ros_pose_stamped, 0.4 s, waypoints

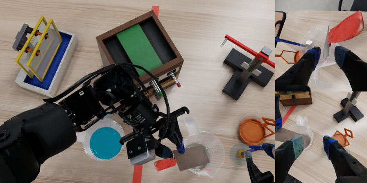R 230 -211 218, 66 39 -64, 51 -86 1, 28. L 219 -80 118, -48 -70 -54, -36 71 -60, 22. Camera 132 -12 818, 28 4 -96, 13 -99 0
right_pose: {position: {x: 0.2301, y: -0.2110, z: 0.2178}, orientation: {x: -0.872, y: -0.242, z: -0.411, w: 0.109}}
right_gripper: {position: 0.0284}
left_pose: {position: {x: 0.2192, y: -0.0800, z: 0.1181}, orientation: {x: 0.078, y: -0.874, z: 0.371, w: 0.305}}
left_gripper: {position: 0.0221}

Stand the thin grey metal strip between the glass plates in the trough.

right_pose: {position: {x: 0.2299, y: -0.2109, z: 0.2176}, orientation: {x: -0.872, y: -0.242, z: -0.410, w: 0.109}}
right_gripper: {position: 0.0280}
left_pose: {position: {x: 0.2200, y: -0.0800, z: 0.1169}, orientation: {x: 0.073, y: -0.875, z: 0.370, w: 0.302}}
left_gripper: {position: 0.0000}
